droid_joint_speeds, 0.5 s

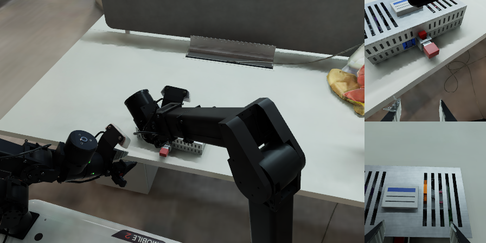R joints 56 105 73 -22 44 45, 340 4 108, 79 -3 -62, -4 -100 0, 64. L joints -55 60 14 12 -20 -8, 222 105 57, 73 -43 -53, -53 -85 -4, 39. Camera -213 -181 690, 68 21 -70, 30 -95 0

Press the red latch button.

done
